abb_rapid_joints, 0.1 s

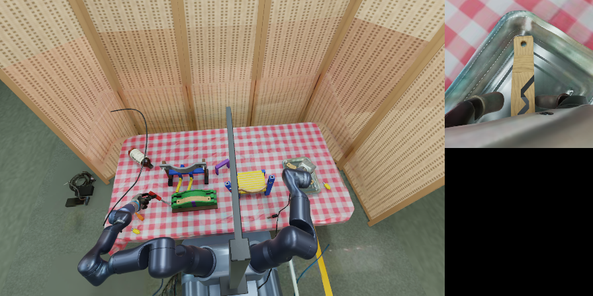R joints 71 -88 -30 -55 48 35 -25, 491 -456 35, 29 28 -92, 63 -78 -4, 36, tips -11 90 121, -27 120 149, -30 76 98, -43 78 82, -58 81 72. L joints 1 -77 -67 -91 -65 31 88, 372 376 111, 50 -81 -30, 48 55 -69, 19, tips -3 93 114, 16 110 146, 17 78 90, 32 83 76, 51 85 69. Camera -151 23 1282, 56 -2 -83, -7 -100 -2
T_ROB_R: MoveAbsJ [71.2,-87.8,-29.5,-55.4,48.0,34.8,-24.6], vmax, fine, tool0;
T_ROB_R: g_MoveTo 35.7;
T_ROB_R: Set_thumb [-11.1,90.2,121.4];
T_ROB_R: Set_index [-27.2,119.9,148.6];
T_ROB_R: Set_middle [-29.7,76.4,97.7];
T_ROB_R: Set_ring [-42.9,78.3,81.5];
T_ROB_R: Set_little [-58.4,81.2,72.2];
T_ROB_L: MoveAbsJ [1.2,-76.8,-67.1,-91.5,-64.5,31.2,88.0], vmax, fine, tool0;
T_ROB_L: g_MoveTo 18.8;
T_ROB_L: Set_thumb [-3.4,92.6,114.0];
T_ROB_L: Set_index [15.5,109.6,145.5];
T_ROB_L: Set_middle [16.8,78.3,90.4];
T_ROB_L: Set_ring [31.8,83.4,75.8];
T_ROB_L: Set_little [50.5,85.5,68.5];

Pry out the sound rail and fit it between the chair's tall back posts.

T_ROB_R: MoveAbsJ [74.6,-81.6,-28.8,-66.4,40.1,38.0,-18.6], vmax, fine, tool0;
T_ROB_R: g_MoveTo 41.5;
T_ROB_R: Set_thumb [-10.9,90.7,120.7];
T_ROB_R: Set_little [-58.4,81.2,72.0];
T_ROB_L: MoveAbsJ [0.0,-77.6,-67.3,-91.8,-63.0,32.8,85.8], vmax, fine, tool0;
T_ROB_L: g_MoveTo 0.0;
T_ROB_L: Set_thumb [-3.4,92.4,114.6];
T_ROB_L: Set_index [15.5,109.5,145.5];
